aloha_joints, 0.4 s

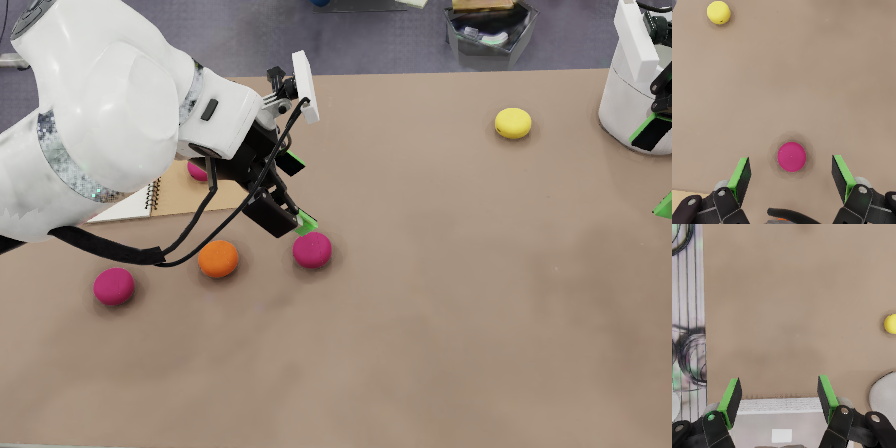R joints 48 -25 -27 -134 9 119 -74, 419 -207 211, -2 35 -94, 100 4 0, 81. L joints -50 -8 25 -138 -40 147 83, 479 132 108, 13 -50 -85, -97 -25 0, 82. Camera -12 18 694, 61 10 -78, 7 -99 -8
[-0.869, -0.139, 0.445, -2.415, -0.696, 2.564, 1.453, 1.00, 0.837, -0.437, -0.477, -2.346, 0.162, 2.081, -1.289, 0.99]

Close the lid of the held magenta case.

[-0.862, -0.149, 0.440, -2.413, -0.672, 2.552, 1.431, 1.00, 0.837, -0.437, -0.477, -2.346, 0.162, 2.081, -1.289, 0.99]
